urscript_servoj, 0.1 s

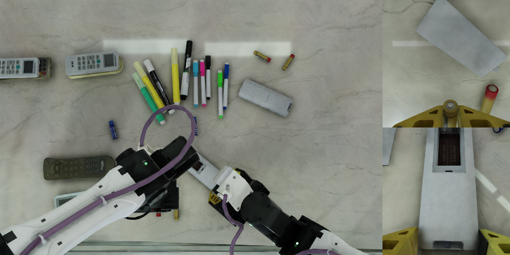R joints 56 84 13 30 4 4, 186 -59 14, 48 57 -67, 77 -64 1, 44. L joints -50 100 60 -55 8 -51, 153 81 35, -17 -3 -98, 2 -100 2, 9. Camera 151 -1 847, 20 1 -98, 0 -100 -1
servoj([0.9732, 1.4627, 0.2185, 0.5213, 0.0669, 0.0643]) # right
rq_move(134) # right
servoj([-0.8811, 1.7381, 1.0452, -0.9574, 0.1381, -0.8964]) # left
rq_move(230) # left

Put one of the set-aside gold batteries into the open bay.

rq_move(162) # right
servoj([-0.8835, 1.7959, 1.2781, -1.0857, 0.0130, -1.2854]) # left
rq_move(243) # left
